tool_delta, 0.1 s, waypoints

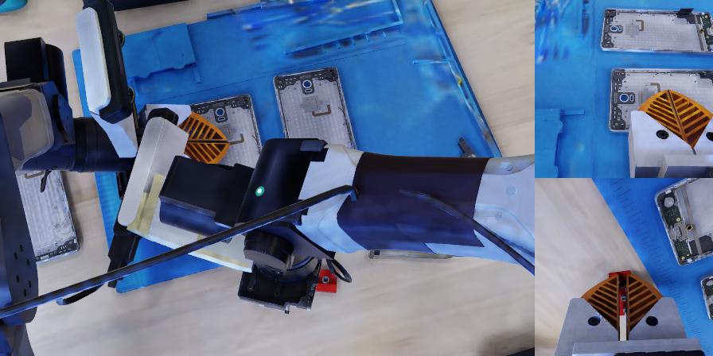R 23 753 158, 2 100 0, 22 0 98, 6. L -62 754 306, 86 47 19, 21 0 -98, 0. Camera 771, 0 94 33, 100 0 0

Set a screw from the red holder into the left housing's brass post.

R501501488500501500498 L490502501500495499500
